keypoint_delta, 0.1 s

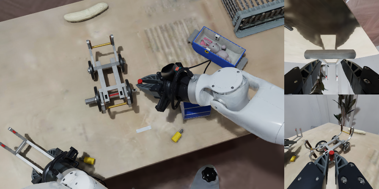R 3 893 375, -82 49 28, 39 13 91, 12. L -269 949 175, -64 65 42, -55 0 -84, 52. Camera 1003, 0 93 36, 100 0 0

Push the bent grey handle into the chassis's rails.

R492506509498492503486486483 L500500500508500512492500488
